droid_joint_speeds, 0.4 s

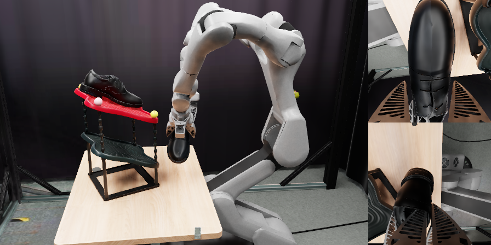R joints 63 -62 -144 -142 -116 47 -24, 329 -131 224, 2 27 -96, -100 2 -1, 9. L joints -50 23 154 -117 101 10 12, 370 -85 196, -5 -66 -75, 99 -13 4, 109. Camera 504 1446 816, -9 -94 -34, -100 10 0

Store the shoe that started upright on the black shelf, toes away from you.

[0.00, 0.00, 0.00, 0.00, 0.00, 0.00, 0.00, 1.00, -0.32, 0.21, 0.14, -0.15, 0.02, 0.00, 0.20, 0.07]
